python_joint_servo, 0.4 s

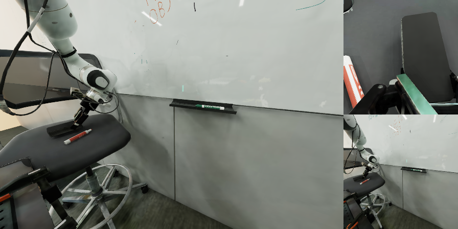R joints 24 47 13 -96 23 110 34, 361 417 35, -67 18 -72, 23 97 3, 51. Camera 249 -316 302, 75 55 -38, 59 -81 -2
arm.servo_j([0.415, 0.822, 0.231, -1.671, 0.397, 1.926, 0.590])
arm.gripper.move(0.051)

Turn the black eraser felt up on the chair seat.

arm.servo_j([0.424, 0.880, 0.222, -1.620, 0.390, 1.906, 0.611])
arm.gripper.move(0.011)
